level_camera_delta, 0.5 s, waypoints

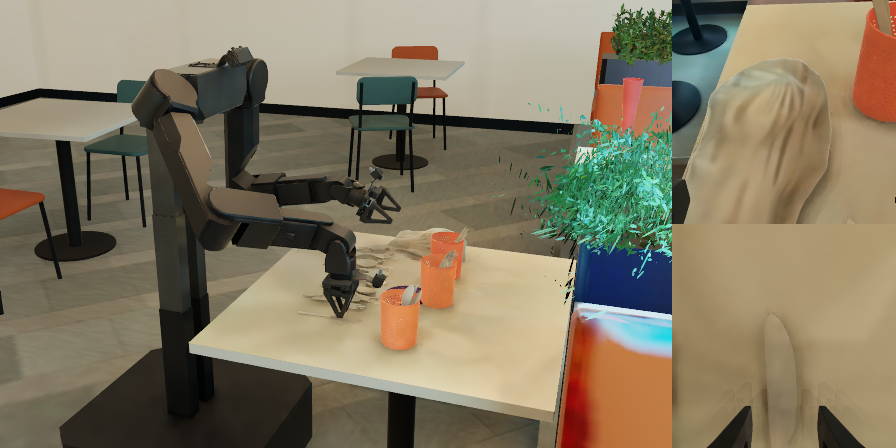R 14 808 1615, 1 100 -1, -28 -1 -96, 31. L 162 716 2045, 88 38 -28, -31 2 -95, 99. Camera 833, 0 34 94, 100 0 0

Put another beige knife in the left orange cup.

R498510503500499501499
